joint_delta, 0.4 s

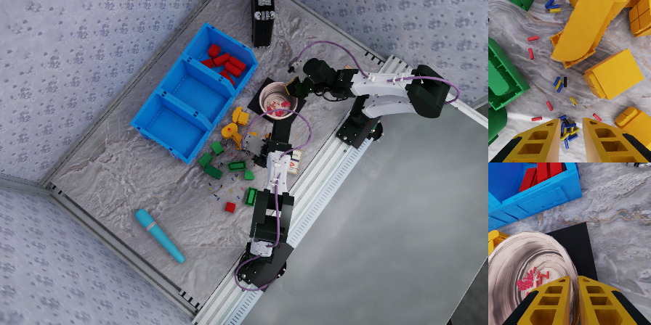R joints 12 60 19 -5 -3 24, 272 -235 64, 66 20 -72, -5 -95 -31, 6. L joints -63 104 63 -39 -20 -73, 210 23 38, 37 1 -93, 21 -98 7, 20. Camera 87 285 1290, 11 -16 -98, -79 -61 1

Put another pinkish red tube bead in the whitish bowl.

R501502500507509503495 L517512480503464468501
